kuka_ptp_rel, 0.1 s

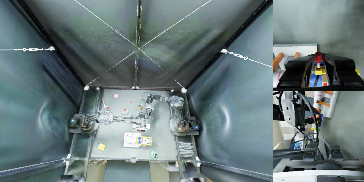R joints -41 29 17 55 98 -66, 62 -139 115, -95 12 -29, 31 15 -94, 12. L joints -2 39 -30 -10 79 -88, -67 -58 96, -17 0 -99, -6 -100 1, 13. Camera -196 16 1252, 43 -2 -90, 1 -100 3

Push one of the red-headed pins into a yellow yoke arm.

R: GRIP(10.9)
L: PTP_REL {A1 -0.14, A2 0.09, A3 -0.14, A4 0.00, A5 0.02, A6 -0.25}
L: GRIP(0.0)
